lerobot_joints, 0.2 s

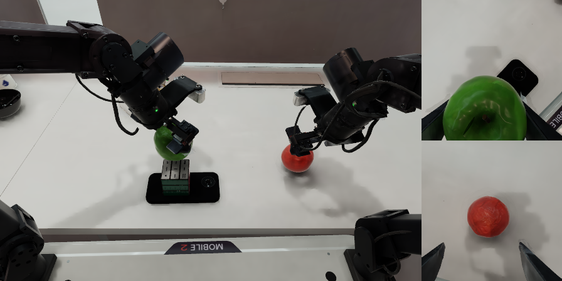R joints 19 55 44 -53 0 0, 219 -237 105, 39 12 -91, 29 -96 0, 87. L joints -49 81 65 -49 -3 -1, 225 59 125, 29 -30 -91, -73 -68 -1, 80. Camera -199 1 512, 73 -3 -68, -3 -100 2
{"right_j1.pos": 19.0, "right_j2.pos": 55.1, "right_j3.pos": 44.4, "right_j4.pos": -52.8, "right_j5.pos": 0.1, "right_j6.pos": -0.2, "right_grip.pos": 99, "left_j1.pos": -49.5, "left_j2.pos": 80.8, "left_j3.pos": 64.5, "left_j4.pos": -48.7, "left_j5.pos": -3.2, "left_j6.pos": -0.7, "left_grip.pos": 91}

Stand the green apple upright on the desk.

{"right_j1.pos": 19.0, "right_j2.pos": 55.1, "right_j3.pos": 44.4, "right_j4.pos": -52.8, "right_j5.pos": 0.1, "right_j6.pos": -0.2, "right_grip.pos": 100, "left_j1.pos": -41.8, "left_j2.pos": 90.3, "left_j3.pos": 69.6, "left_j4.pos": -43.7, "left_j5.pos": -2.7, "left_j6.pos": -0.4, "left_grip.pos": 76}
